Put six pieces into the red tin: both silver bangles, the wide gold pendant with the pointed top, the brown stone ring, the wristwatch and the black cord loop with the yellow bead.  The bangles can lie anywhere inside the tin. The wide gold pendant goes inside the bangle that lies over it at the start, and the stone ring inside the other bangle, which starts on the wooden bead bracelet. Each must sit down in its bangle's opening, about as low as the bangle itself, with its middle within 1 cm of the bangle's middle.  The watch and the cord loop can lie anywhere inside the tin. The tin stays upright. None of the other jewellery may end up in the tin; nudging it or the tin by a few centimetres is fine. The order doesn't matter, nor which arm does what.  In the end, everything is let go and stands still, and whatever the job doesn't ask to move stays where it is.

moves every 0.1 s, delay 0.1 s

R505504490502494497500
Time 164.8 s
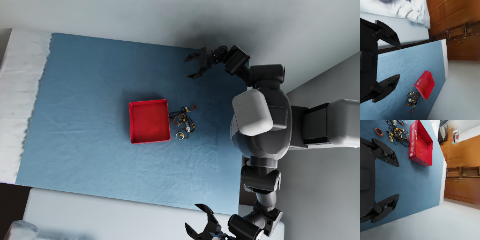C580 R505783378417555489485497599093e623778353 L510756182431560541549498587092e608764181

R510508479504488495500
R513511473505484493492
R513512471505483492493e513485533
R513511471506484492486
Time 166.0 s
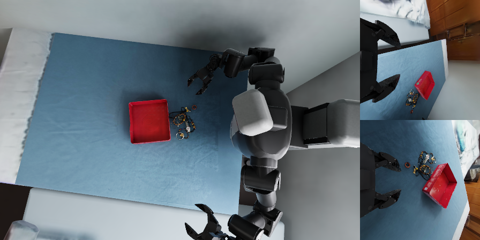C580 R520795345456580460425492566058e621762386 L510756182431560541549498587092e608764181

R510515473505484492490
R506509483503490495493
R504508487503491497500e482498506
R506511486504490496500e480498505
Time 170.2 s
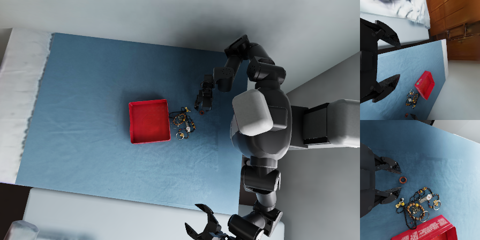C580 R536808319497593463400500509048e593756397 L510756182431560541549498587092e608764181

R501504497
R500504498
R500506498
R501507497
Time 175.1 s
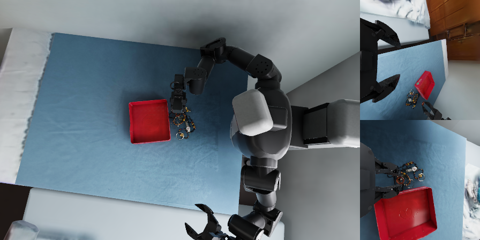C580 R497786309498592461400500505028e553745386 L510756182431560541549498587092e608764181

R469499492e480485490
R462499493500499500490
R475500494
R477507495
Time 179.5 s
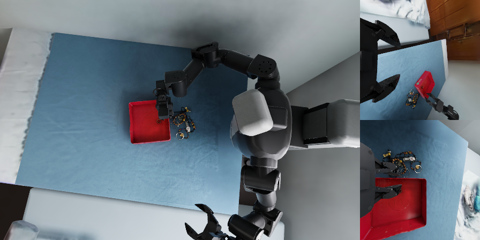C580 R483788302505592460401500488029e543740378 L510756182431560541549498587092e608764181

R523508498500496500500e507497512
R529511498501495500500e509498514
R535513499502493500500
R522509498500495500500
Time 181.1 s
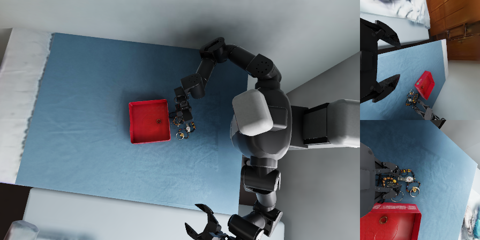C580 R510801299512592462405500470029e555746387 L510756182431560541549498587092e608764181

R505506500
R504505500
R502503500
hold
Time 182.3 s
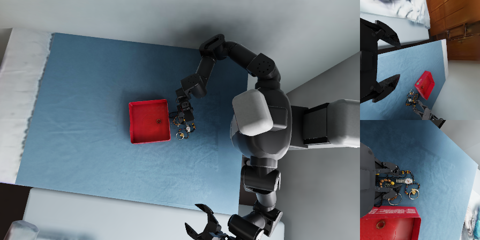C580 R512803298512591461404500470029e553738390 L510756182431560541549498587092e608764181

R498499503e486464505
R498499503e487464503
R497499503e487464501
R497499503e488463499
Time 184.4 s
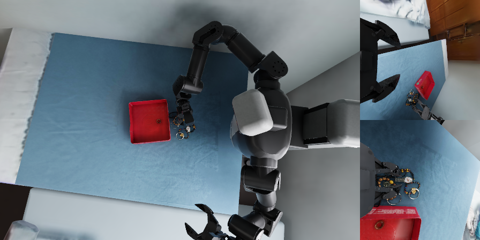C580 R512808297511592463404500471029e540704386 L510756182431560541549498587092e608764181

R502506499500500500477
R501503500500500500477
R501501500500500500483
R501501500500500500493
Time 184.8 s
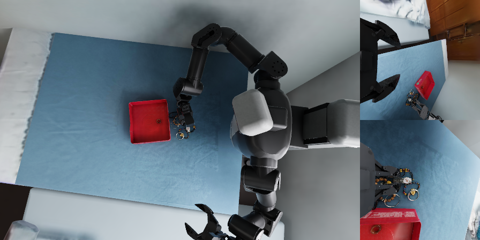C580 R512809297511592463404500471013e539705385 L510756182431560541549498587092e608764181

R501501500500500500493
R501501500500500500493
R501492500
R501483500
R498471499
R497465499
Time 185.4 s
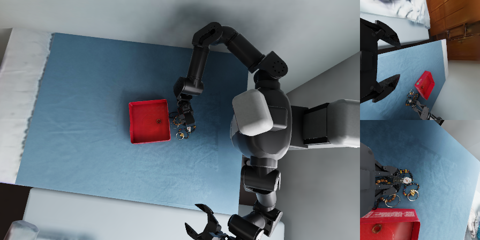C580 R513804297512592463404501471013e540703386 L510756182431560541549498587092e608764181

R497476499
R497490499
hold
hold
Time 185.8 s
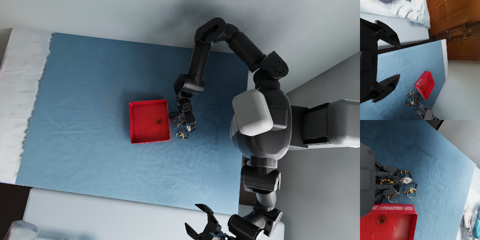C580 R512798297511592463404500471013e541699386 L510756182431560541549498587092e608764181

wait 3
R487491499500506500490
R475484498500511500490
R464479496499515502490
R463478495499517501490
R463479495499518501490
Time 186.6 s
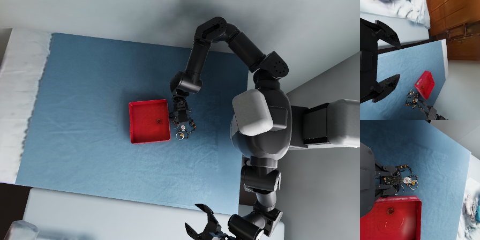C580 R503792297505592461401501488013e540698385 L510756182431560541549498587092e608764181

R464480495499517501490
R477487497500511501490
R475490496500511501490
R469490496500514500490
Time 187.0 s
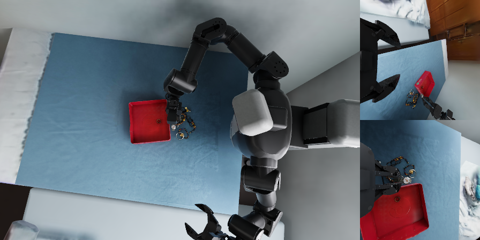C580 R490786296496592461401500512013e538697382 L510756182431560541549498587092e608764181

R474492496499511500490
R475501496499511500490
R470509497500515500490
R477507497500511500490
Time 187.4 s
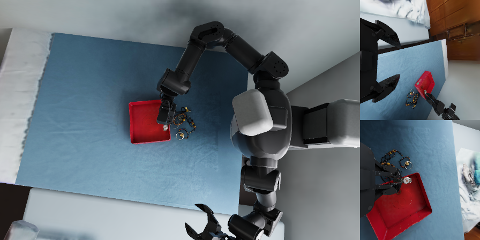C580 R479785295489592462404500528013e535697378 L510756182431560541549498587092e608764181

R479511496499511500490
R473517497499515500490
R481516498500511499490
R481516497500511499490
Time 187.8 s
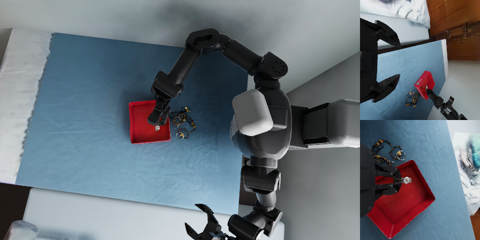C580 R469790295481592465411500546013e531703372 L510756182431560541549498587092e608764181

R475520497499515500490
R482518498499512500490
R484520497500507499490
R478522495500505500490
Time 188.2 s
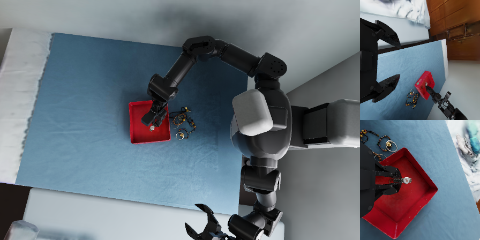C580 R460796294476591467420500560013e529708366 L510756182431560541549498587092e608764181

R481522498500504500490
R487524501
R489523500
R495519500
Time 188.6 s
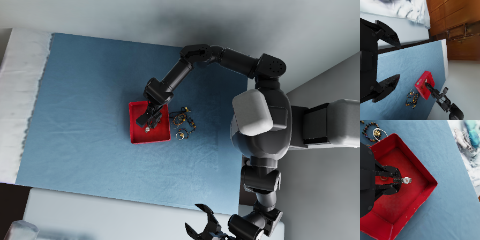C580 R453804293474591468422500562013e527712361 L510756182431560541549498587092e608764181

R499513501
R499509500
R500507500501500500515
R501504500501500500515
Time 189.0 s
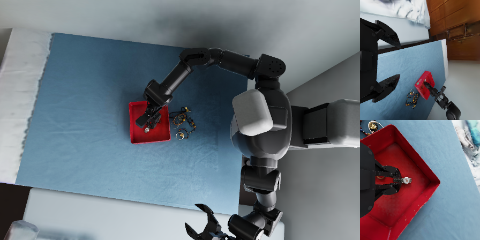C580 R452808293475591468422500563014e527714359 L510756182431560541549498587092e608764181

R501502500500500500513
R501502500500500500506
R501502500
R501502500
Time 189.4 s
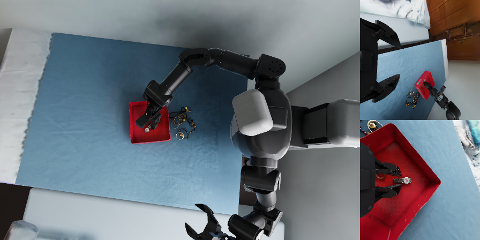C580 R452808293474591468422500563027e527714359 L510756182431560541549498587092e608764181

R501502500
R501502500
R501496500
R500489500
R499482500
R498479499
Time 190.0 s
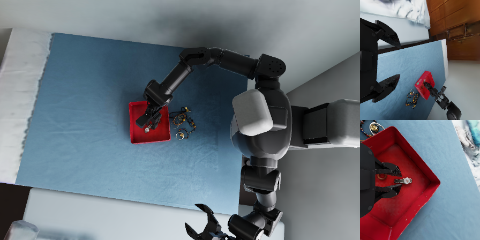C580 R453806293475591468422500563027e527713359 L510756182431560541549498587092e608764181

R498487500
R499495500
hold
hold
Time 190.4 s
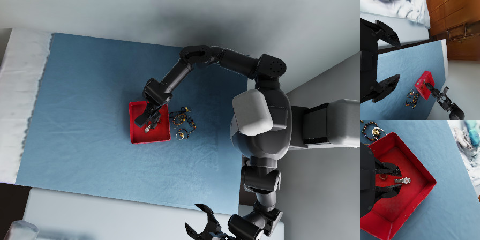C580 R453801293474591468422500563027e527711360 L510756182431560541549498587092e608764181

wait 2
R512491498501499499500
R523482495502497498500
R533471490503495497500
R539467490504495496500
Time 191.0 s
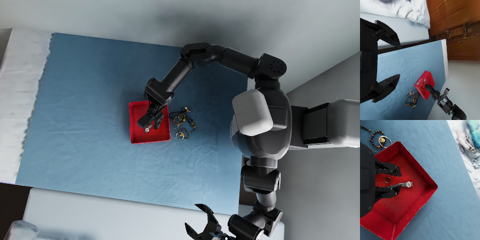C580 R462796292479593471420501560027e527708361 L510756182431560541549498587092e608764181

R537474490504495496500
R533483491503495497500
R533489492503495497500
R534495492503496497500
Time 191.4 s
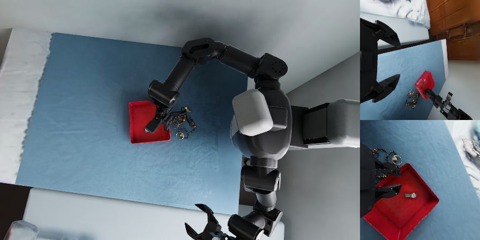C580 R477789288487596474416503555027e528703362 L510756182431560541549498587092e608764181

R534500492503496497500
R535504493503496497500
R529514494504496497500
R522523496504496497500e498501491
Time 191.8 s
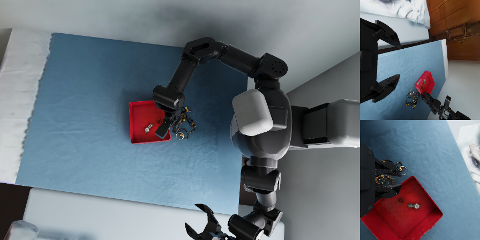C580 R490790285491597478414504551027e527702362 L510756182431560541549498587092e608764181

R517525498503496497500e498502492
R513519500503497498500
R507511499
R506511498
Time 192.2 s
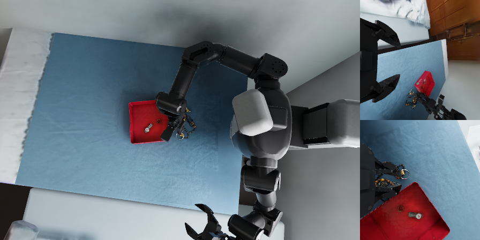C580 R495797284495598481412505548027e527703359 L510756182431560541549498587092e608764181

R504512499500499499500
R504512500
R504510499
R503508499501499499500
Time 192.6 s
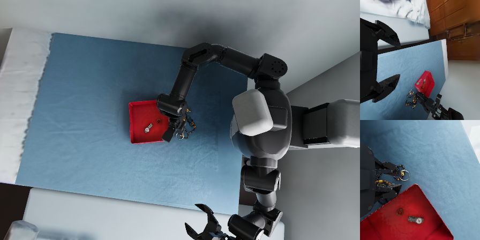C580 R496801284496598481412506547027e526705359 L510756182431560541549498587092e608764181

R503508500
R502508500
R502508501
R502507500
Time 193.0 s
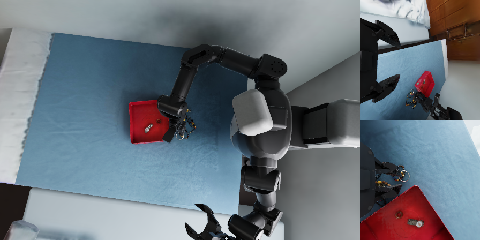C580 R497803284497598481412506547027e526707358 L510756182431560541549498587092e608764181

R501504500
R500502501
hold
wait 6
R497509498501500500486
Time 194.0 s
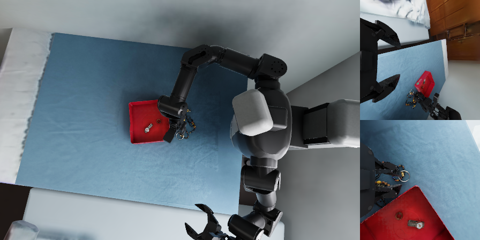C580 R497804284497598481412506547027e526707358 L510756182431560541549498587092e608764181

R495516496501500500486
R497518496500500499489
R499515497
R500509498
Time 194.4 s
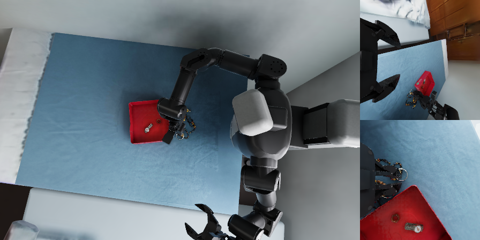C580 R496810283497598482412506546014e526710356 L510756182431560541549498587092e608764181

R501504499
R500501500500500500486
R500501500500500500486
R500501500500500500492
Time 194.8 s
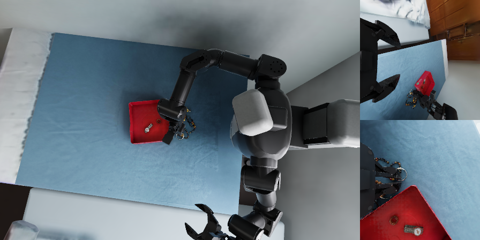C580 R496811282497598482412506546004e526711355 L510756182431560541549498587092e608764181

hold
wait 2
R500491500
R500482500
R498470499
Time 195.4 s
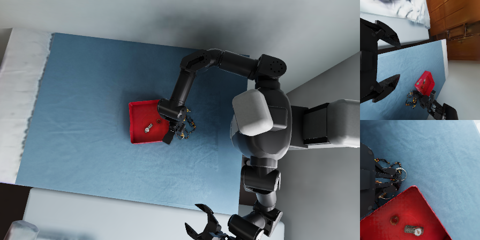C580 R496809283498598482412507546004e526710355 L510756182431560541549498587092e608764181

R497465499
R497476498
R497490498
R499497500
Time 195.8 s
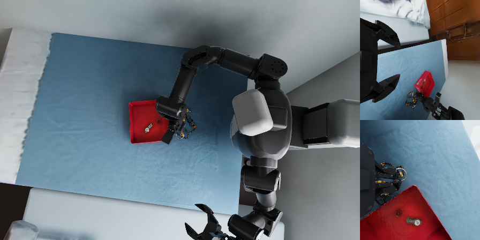C580 R496800282498598482412506546004e526705356 L510756182431560541549498587092e608764181

R500497500
R499497499
R499497499
R499497499
R499497499
R499497499
R499497499
R499497499
R499497499
R500498499
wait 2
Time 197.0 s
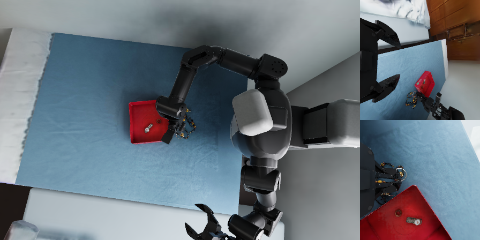C580 R496800282498598482412506546004e526704356 L510756182431560541549498587092e608764181

hold
R494487502500506502497
R489475503499512504497
R478471506498516505497
R473475509498517505497
R467485512499518506497
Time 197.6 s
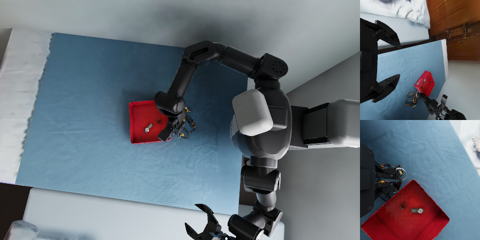C580 R489789284488598481423503563004e527701360 L510756182431560541549498587092e608764181

R465494514499518505497
R466505515499518505497
R466511515499518505497
R475523513499518504497
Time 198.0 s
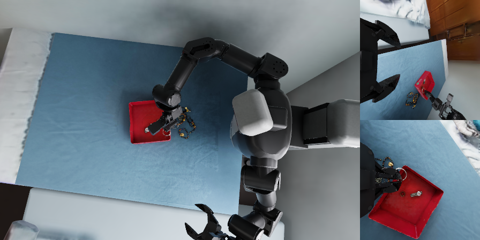C580 R475789289475596484441498581004e528702363 L510756182431560541549498587092e608764181

R478529511498518504497
R487536509499515503497
R490538507499513502497
R497527504500507501497
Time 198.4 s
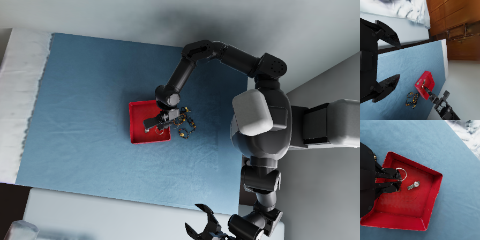C580 R467798292466593488460497592004e528708364 L510756182431560541549498587092e608764181

R498523504
R496522502
R499519502
R501513502
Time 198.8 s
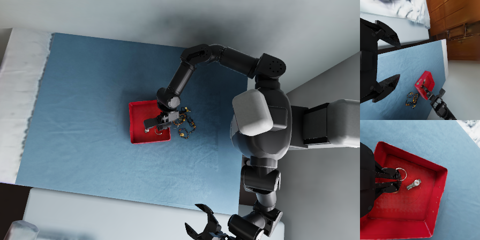C580 R465808293466593490463497593004e528714363 L510756182431560541549498587092e608764181

R500509500
R501507501500500499514
R501504501500500499509
R500502501500500500507
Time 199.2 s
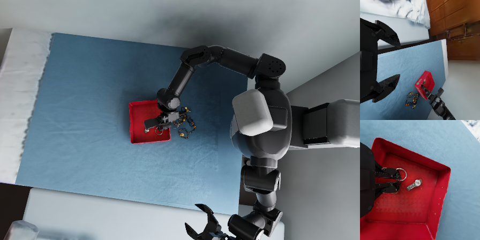C580 R465810293466593490464497593011e528715363 L510756182431560541549498587092e608764181

R501502501
R501502501
R500502502
R500502501
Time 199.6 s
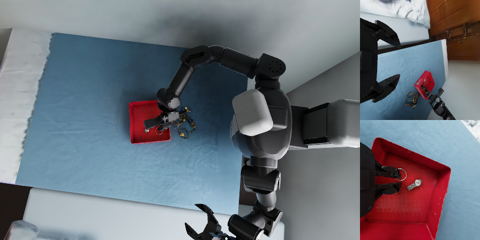C580 R465810293466593489463497593012e528715363 L510756182431560541549498587092e608764181

R500496501
R500490501
R500483501
R499480501
R499487501
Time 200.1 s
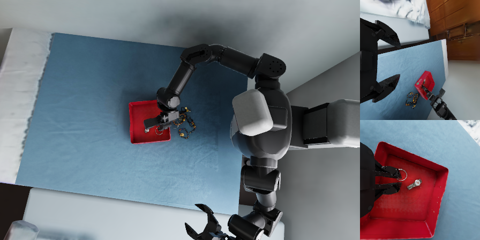C580 R466804293466593490463497593012e528713364 L510756182431560541549498587092e608764181

R498495500
hold
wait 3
R510490498
R520480496500499499500
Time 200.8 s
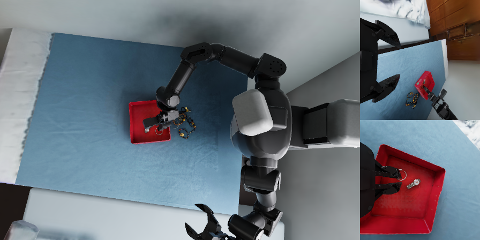C580 R467802293466594490464497593012e529710365 L510756182431560541549498587092e608764181

R528469492500497499514
R532464492500496499514
R533470491499496499511
R531478493500497499505
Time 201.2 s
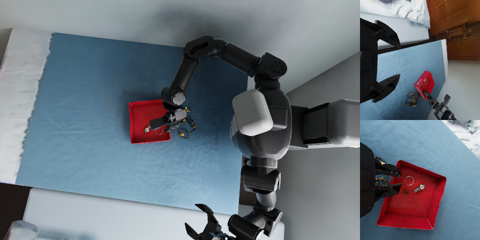C580 R479790289469594488459498591024e530706369 L510756182431560541549498587092e608764181

R529484494
R527499493500498499500
R528514494499497498500
R529522495500497498500
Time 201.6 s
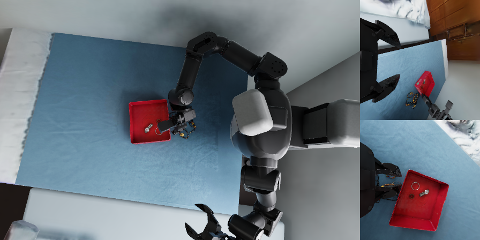C580 R491788286471595487456499590026e531706372 L510756182431560541549498587092e608764181

R527524496500498498500
R523523497
R519521499501498498500
R516517499
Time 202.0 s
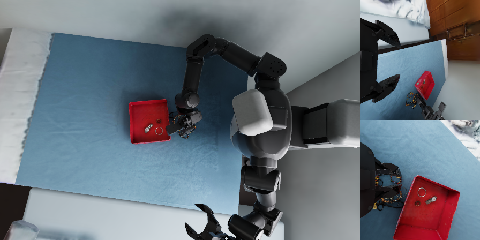C580 R500797284473595486454500589026e531711372 L510756182431560541549498587092e608764181

R510512498
R509510499
R508509499
R508509499
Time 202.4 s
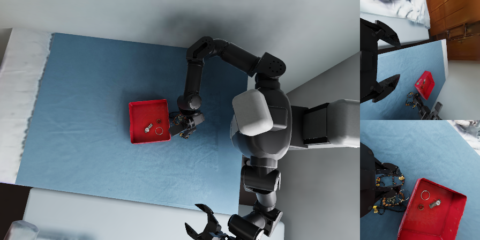C580 R502800284473595486454500589026e531713372 L510756182431560541549498587092e608764181

R507508500
R506507500500499499500
R506507500
R504506500
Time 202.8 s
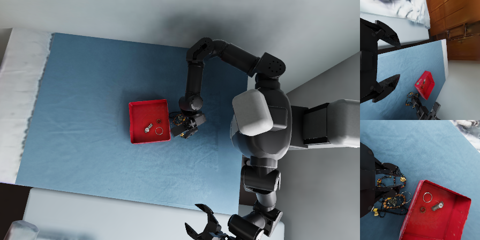C580 R505802283474596486453500588026e532715372 L510756182431560541549498587092e608764181

R505506500
R504505500
R503504501
R501502501
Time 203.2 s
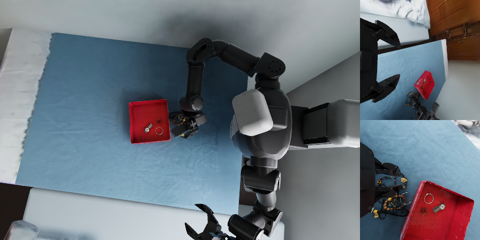C580 R506804283475596486453500588026e532716372 L510756182431560541549498587092e608764181

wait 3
R499510499500502500500
R497518498500505500500
R498519499500504500500
R499515499
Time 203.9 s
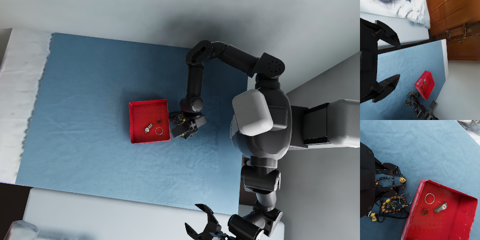C580 R505809282473596487457500590026e532719371 L510756182431560541549498587092e608764181

R499509499
R500504499
R499501500500500500483
R499501499500500500483
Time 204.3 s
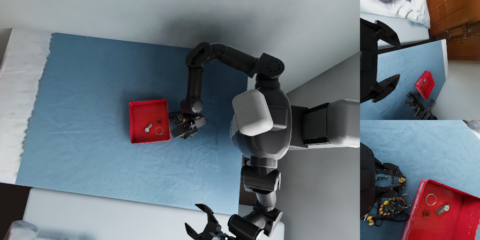C580 R505811282473596487457500590022e532721370 L510756182431560541549498587092e608764181

R500500500500500500487
R500500500501500500490
R500500500500500500490
R500500500500500499490
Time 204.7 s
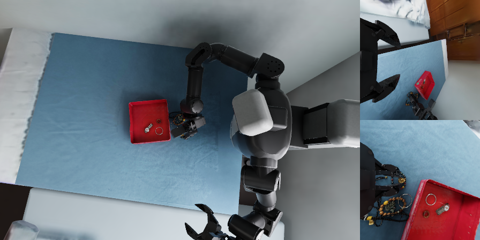C580 R505811282473596487457500590020e532720370 L510756182431560541549498587092e608764181

R500491500
R499482501
R497471499
R497466499
